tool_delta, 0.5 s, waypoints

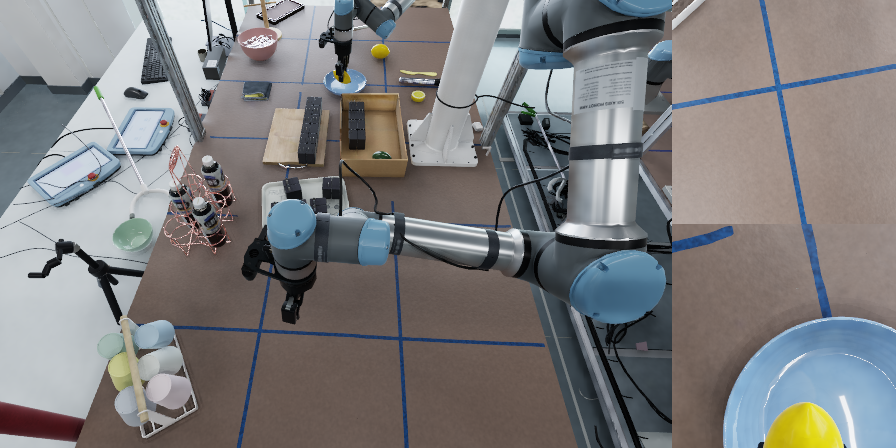R 27 933 1465, 0 100 0, 31 0 95, 49. L -83 753 322, -4 100 3, 24 -2 97, 88. Camera 1008, 0 82 57, 100 0 0

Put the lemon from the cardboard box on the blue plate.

R499500539500500500514
